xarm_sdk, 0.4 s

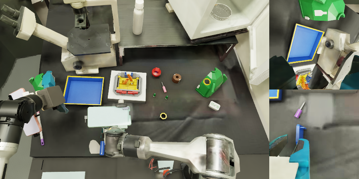R 212 42 57, 42 1 -91, -11 -99 -6, 25. L 357 238 173, 58 -6 -81, 80 24 55, 25. Camera -2 10 846, 45 -10 -89, -12 -99 5
right.set_servo_cartesian([211.9, 42.2, 57.5, -176.0, -24.9, -8.2])
right.set_gripper_position(161)
left.set_servo_cartesian([356.5, 237.9, 173.4, 145.6, 11.0, 99.3])
left.set_gripper_position(160)

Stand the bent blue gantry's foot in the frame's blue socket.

right.set_servo_cartesian([217.7, 39.8, 47.4, -178.6, -30.4, -4.9])
right.set_gripper_position(157)
left.set_servo_cartesian([356.5, 237.9, 173.4, 145.7, 10.9, 99.3])
left.set_gripper_position(162)
